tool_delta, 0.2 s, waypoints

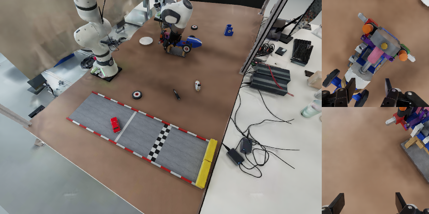R 54 679 1008, -25 94 24, 80 6 60, 88. L 70 635 1276, 25 96 -12, -22 18 96, 55. Camera 869, -1 83 56, 100 2 0

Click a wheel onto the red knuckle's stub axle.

R490453499497493519499 L503522492496507482501
